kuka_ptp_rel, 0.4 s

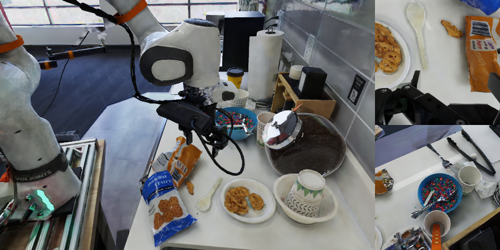R joints 2 -2 -6 -151 1 151 -43, 427 -31 125, 0 0 -100, -61 79 0, 88. Camera 295 -525 557, 15 82 -56, 98 -21 -4

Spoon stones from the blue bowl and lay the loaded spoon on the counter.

PTP_REL {A1 -1.79, A2 4.75, A3 0.03, A4 1.73, A5 1.55, A6 2.47, A7 -7.18}
